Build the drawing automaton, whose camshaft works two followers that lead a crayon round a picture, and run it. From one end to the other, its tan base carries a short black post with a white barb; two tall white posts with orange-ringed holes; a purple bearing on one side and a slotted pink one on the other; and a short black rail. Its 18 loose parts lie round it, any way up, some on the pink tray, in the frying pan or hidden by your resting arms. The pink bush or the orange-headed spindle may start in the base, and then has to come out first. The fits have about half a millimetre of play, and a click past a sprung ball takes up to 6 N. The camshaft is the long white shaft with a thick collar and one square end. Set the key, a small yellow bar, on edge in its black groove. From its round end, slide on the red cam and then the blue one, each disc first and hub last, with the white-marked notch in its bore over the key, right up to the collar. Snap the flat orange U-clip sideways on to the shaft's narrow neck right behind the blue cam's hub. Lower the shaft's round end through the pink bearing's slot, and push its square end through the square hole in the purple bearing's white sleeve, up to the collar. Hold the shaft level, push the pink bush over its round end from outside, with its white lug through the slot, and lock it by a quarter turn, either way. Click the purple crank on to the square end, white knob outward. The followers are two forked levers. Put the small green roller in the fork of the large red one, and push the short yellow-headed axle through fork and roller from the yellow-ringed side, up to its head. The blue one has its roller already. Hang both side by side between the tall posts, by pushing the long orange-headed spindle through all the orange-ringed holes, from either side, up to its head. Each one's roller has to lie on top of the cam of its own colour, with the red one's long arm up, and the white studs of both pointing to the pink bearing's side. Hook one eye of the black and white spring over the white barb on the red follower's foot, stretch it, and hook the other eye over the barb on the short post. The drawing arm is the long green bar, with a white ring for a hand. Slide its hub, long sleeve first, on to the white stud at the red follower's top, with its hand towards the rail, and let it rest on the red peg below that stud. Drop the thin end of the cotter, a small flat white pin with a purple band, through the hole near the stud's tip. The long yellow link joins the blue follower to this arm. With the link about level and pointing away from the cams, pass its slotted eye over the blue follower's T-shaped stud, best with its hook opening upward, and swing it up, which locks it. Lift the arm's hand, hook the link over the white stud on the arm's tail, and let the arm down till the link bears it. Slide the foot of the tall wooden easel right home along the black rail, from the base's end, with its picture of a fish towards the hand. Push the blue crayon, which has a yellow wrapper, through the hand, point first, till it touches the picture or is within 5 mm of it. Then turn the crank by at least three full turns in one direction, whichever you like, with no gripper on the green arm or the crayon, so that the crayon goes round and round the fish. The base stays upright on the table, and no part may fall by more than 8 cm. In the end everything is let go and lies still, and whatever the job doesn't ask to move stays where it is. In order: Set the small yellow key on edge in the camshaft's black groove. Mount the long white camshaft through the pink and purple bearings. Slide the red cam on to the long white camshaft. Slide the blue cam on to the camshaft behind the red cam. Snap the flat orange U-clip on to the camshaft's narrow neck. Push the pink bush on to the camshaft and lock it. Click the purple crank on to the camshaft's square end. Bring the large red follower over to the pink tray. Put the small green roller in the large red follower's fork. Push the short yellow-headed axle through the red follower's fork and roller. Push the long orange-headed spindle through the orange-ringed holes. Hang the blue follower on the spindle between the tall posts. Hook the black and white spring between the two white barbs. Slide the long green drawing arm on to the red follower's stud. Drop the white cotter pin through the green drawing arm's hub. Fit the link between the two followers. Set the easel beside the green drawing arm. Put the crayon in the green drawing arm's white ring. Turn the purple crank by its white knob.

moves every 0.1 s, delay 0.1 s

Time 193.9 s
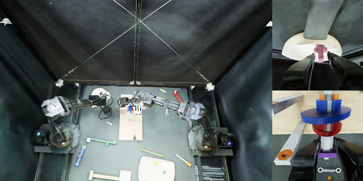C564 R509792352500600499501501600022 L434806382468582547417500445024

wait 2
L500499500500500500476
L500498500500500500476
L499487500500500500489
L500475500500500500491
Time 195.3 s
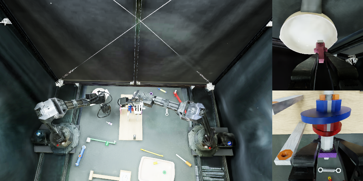C564 R509792352500600499501501600022 L433796382466582546417498444009

L505494502
L503496501
L502498500
hold
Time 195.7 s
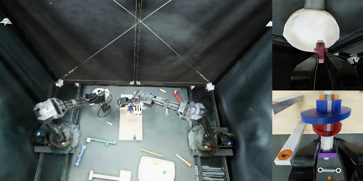C564 R509792352500600499501501600022 L434795382468582547417499445009

hold
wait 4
L510498513508496486491
L519496527516491471491
L525495530517490461491
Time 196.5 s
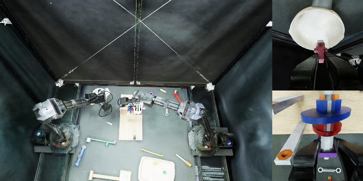C564 R509792352500600499501501600022 L437793385475582551419511443009

L525496527513491458491
L528495517507493456491
L531496509502495455491
L531496495495497455491
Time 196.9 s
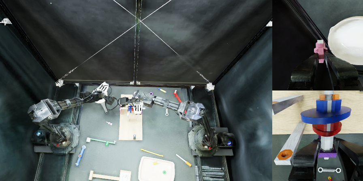C564 R509792352500600499501501600022 L448790393512577562446558439009

L531497485489499456491
L528498472483499458491
L516501478487500474491
L505503487493500488491
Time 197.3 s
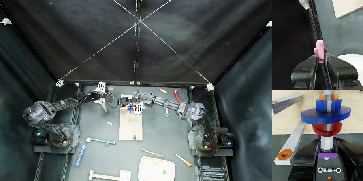C564 R509792352500600499501501600022 L459788389548569554480569430009

L498506495496499497491
L496506498497498498491
L496505498497498499491
L496505499498498499491
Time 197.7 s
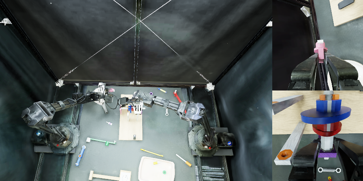C564 R509792352500600499501501600022 L461788387553567552484568429010

L496504499
L498503499
L500502499
hold
